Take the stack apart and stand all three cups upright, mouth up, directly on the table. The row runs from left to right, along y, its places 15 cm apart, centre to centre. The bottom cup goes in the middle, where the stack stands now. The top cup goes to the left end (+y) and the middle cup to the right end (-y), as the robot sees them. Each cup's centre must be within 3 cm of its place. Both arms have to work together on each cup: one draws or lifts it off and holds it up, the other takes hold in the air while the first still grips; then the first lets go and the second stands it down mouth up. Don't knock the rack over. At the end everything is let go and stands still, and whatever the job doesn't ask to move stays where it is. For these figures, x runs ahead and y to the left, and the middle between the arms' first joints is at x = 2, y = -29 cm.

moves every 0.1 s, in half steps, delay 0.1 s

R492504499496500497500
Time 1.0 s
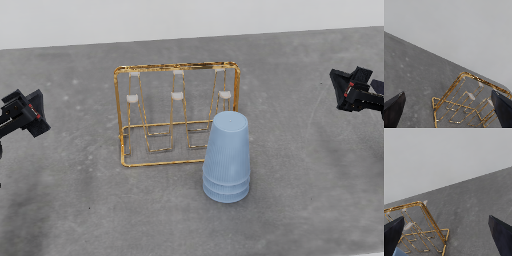C537 R560594405461509592586540532088 L438595387515507599584446491088

R484506498493500495500
R472512496487504488500
R462516495482506481500
R454522494477508477500
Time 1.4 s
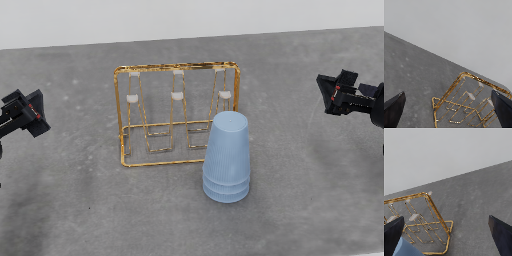C537 R552596404458520589587536533088 L438595387515507599584446491088

R450524493473510474500
R468516496482510481500
R466516495480510481500
R452520493477508479500
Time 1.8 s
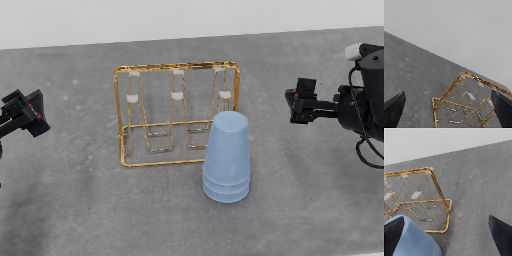C537 R543600402465538586593526526088 L438595387515507599584446491088

R461516493482506483500
R463520493480508483500
R451520491477508479500
R459518492480506483500
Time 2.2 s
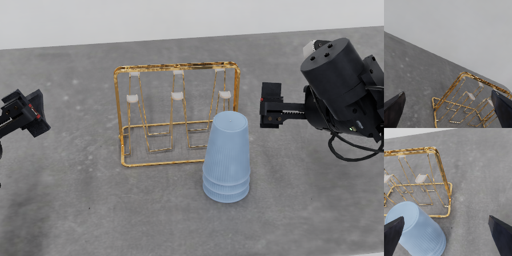C537 R532605400473555579596517522088 L438595387515507599584446491088

R467518493482506483500
R463514493482504483500
R459516490480502483500
R477512493487502488500
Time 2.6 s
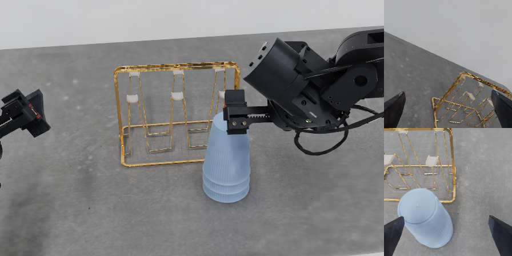C537 R524608399481567572598508518088 L438595387515507599584446491088

R482510496489502490500
R482510496491502491500
R480510495491502491500
R486508496491502491500
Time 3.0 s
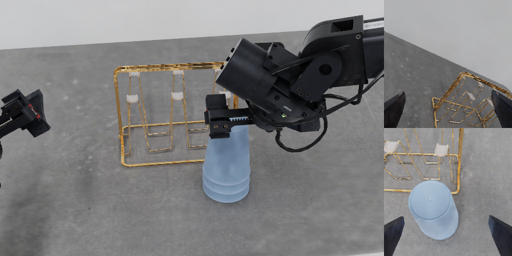C537 R520610398485573567598504518088 L438595387515507599584446491088

R488504496493502491500
R492504497495502493500
R494506497495502493500
R492506499495502493500
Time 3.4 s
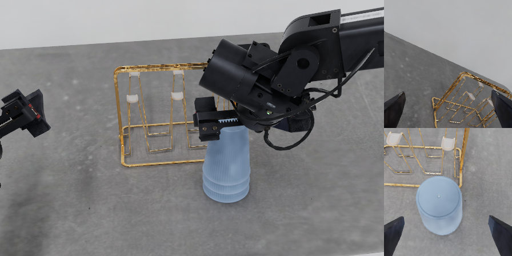C537 R518611397488576564599501517088 L438595387515507599584446491088

R490504499495502493500
R496502499
hold
hold
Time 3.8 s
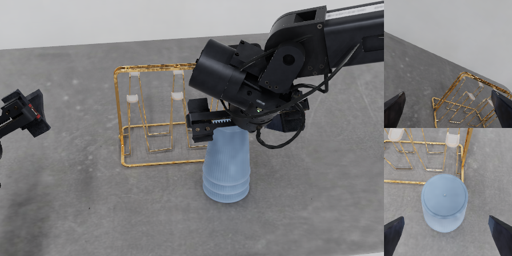C537 R516611397490578562599499516088 L438595387515507599584446491088

hold
hold
hold
hold
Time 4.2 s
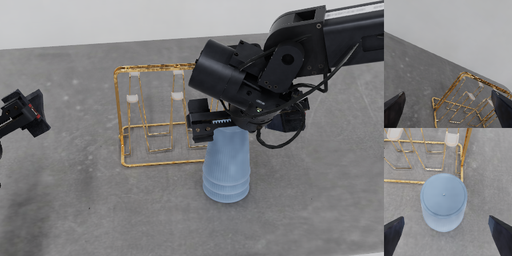C537 R517612397491578562599499516088 L438595387515507599584446491088

hold
R496516516
R494528527
R492534531
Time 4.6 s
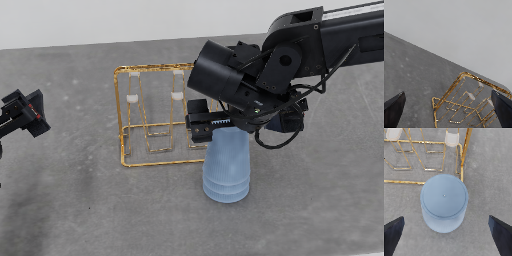C537 R516614399492577563599499515088 L438595387515507599584446491088

R494520517
R492516513
R494518513
R494522513
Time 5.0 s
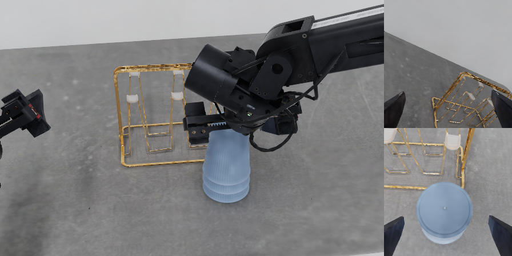C537 R515617402492577563599499515088 L438595387515507599584446491088

R494518511
R494514511
R497514510
R497516510
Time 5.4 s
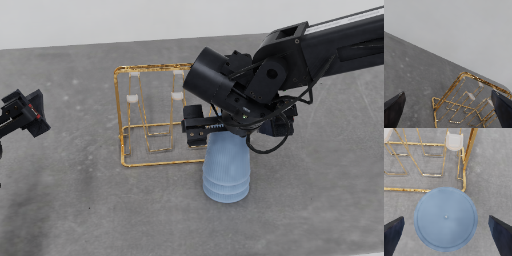C537 R515620405491577563599499515088 L438595387515507599584446491088

R497514510
R495510505
R498506502
R498504500
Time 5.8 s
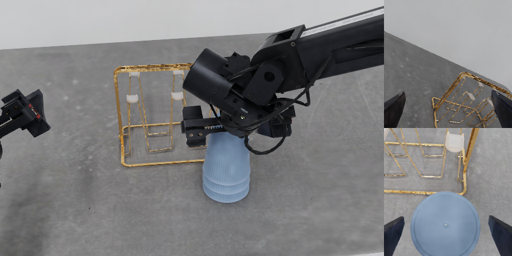C537 R514621406491577563599499515088 L438595387515507599584446491088

R498504498
R498504498
R500504500
hold
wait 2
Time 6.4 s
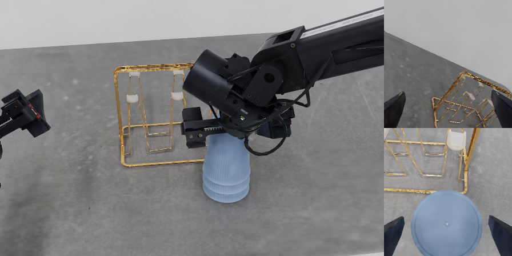C537 R514621406491578562599499516088 L438595387515507599584446491088

hold
R500500500500500500460
R500500500500500500460
R500500500500500500460
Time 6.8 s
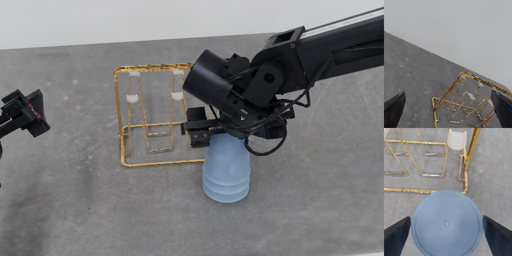C537 R514621406491578562599499516065 L438595387515507599584446491088

R500500500500500500460
R500500500500500500460
R500500500500500500460
R500480500 L506500501499502496500
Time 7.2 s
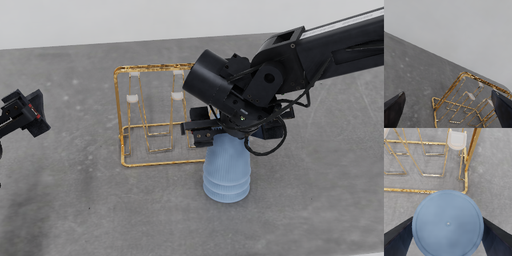C537 R514622406491578562599499516065 L438595387515507599584446491088

R500460500 L512500500497504494500
R500436500 L522498501496506487500
R502424500 L526498502494506485500
R504420499 L526496502494506483500
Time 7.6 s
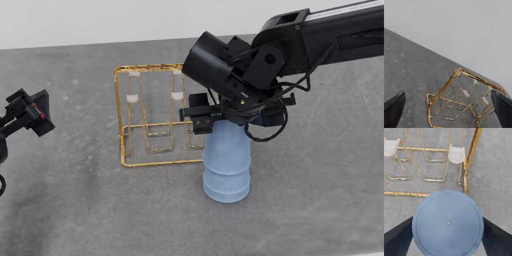C537 R514612406490578562599500516065 L442595387520509598580441489088

R506446499 L516494502496504487500
R505446497499500504490 L528492504495508481500
R503436496499500510490 L544492504492512473500
R498442500501500510490 L536492501493510477500
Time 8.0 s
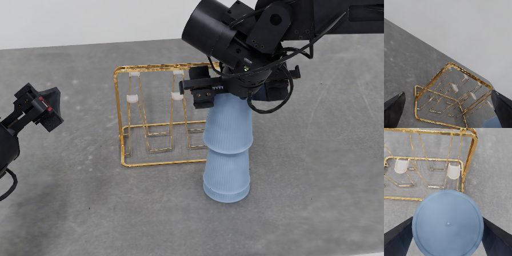C537 R513600406488578562599502517065 L448595388527511596571431487088

R498466500497500520490 L536490503491510475500
R496482497494500531490 L548490505488514468500
R490478497494500544490 L560490504487516464500
R484476500493500548490 L560488502487516462500
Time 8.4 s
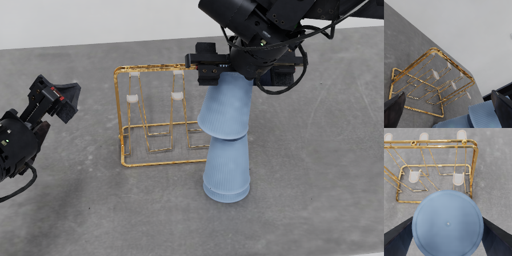C537 R514595406475576560597519516065 L457595388538513592557419488088

R482482500493500548490 L560486504489516462500
R482484500493500548490 L560486504489516460500
R482486500493500550490 L560488504487516460500
R480486499495500550490 L560492504485516462500
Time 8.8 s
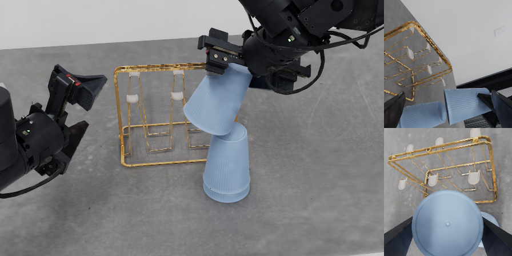C537 R512594405455569556588546514065 L468593389550509586535407490088

R480488499495500550490 L560490504487516462500
R482488500496500546490 L556490502489516464500
R486486500497500534490 L540490500491512475500
R486484500497500534490 L535492499493512479500
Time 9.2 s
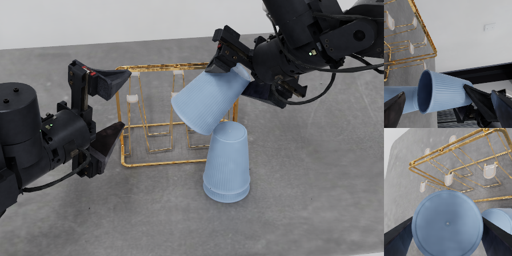C537 R510594405439559554574567511065 L477592390559505581514401495088

R488486500497500534490 L532494500495510481500
R488486500498500532490 L531496498495510481500
R490484501499500522490 L520496499496506487500
R488484500498500530490 L516496498497506492500
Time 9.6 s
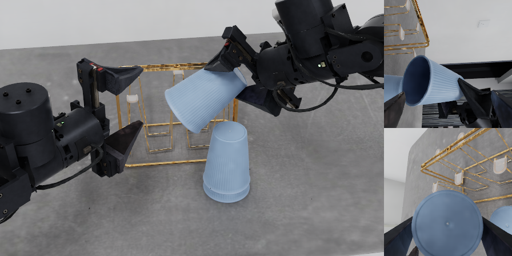C537 R509594405431550553563578508065 L482592390563501578504400498088

R488486500496500542490 L518498498497506492500
R488484498498500532490 L514498498499506494500
R488478498499498534490 L508498497
R488480498498498542490 L504500499
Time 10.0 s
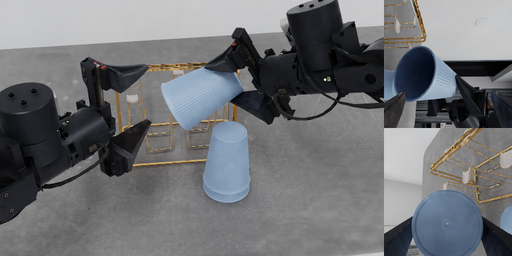C537 R508594405424538553548588505065 L484591390564499577500400499088

R486484498495498550490 L502502498
R484476498497500552490 L502502498
R486474498497500552490 L502504498
R488474498497498552490 L502504498
